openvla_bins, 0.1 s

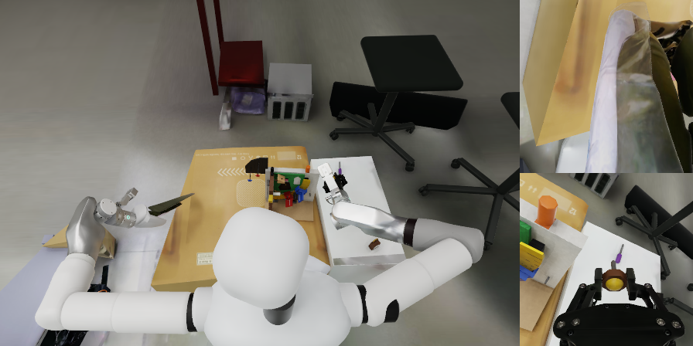R 282 19 1239, 2 -46 89, 86 -45 -26, 27. L -390 210 1240, 48 31 82, 82 -48 -30, 70. Camera 1250, -1 -56 -83

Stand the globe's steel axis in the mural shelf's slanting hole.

126 127 122 128 129 122 0 128 128 128 128 128 128 255
